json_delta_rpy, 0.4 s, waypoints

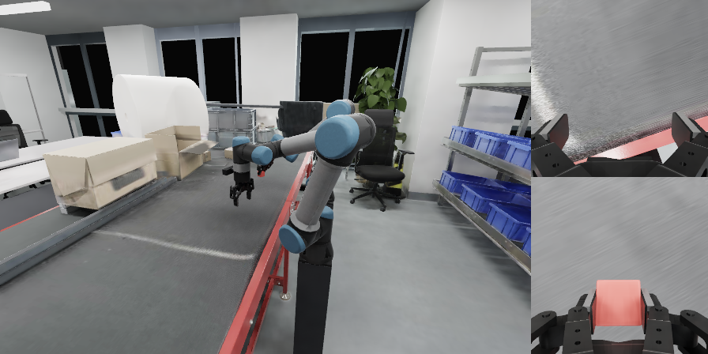R 420 -300 151, 44 -24 -87, -48 -88 0, 34. L 356 252 192, 0 -1 -100, -34 -94 1, 85. Camera -24 1265 701, 24 -91 -34, -97 -26 0

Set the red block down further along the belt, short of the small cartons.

{"right": {"position": {"x": -12.6, "y": -192.5, "z": 0.3}, "rotation": {"roll": 0.0, "pitch": 0.1, "yaw": -8.2}, "grip": 0.00}, "left": {"position": {"x": -0.2, "y": 0.3, "z": -0.3}, "rotation": {"roll": 0.1, "pitch": 0.0, "yaw": 0.0}}}
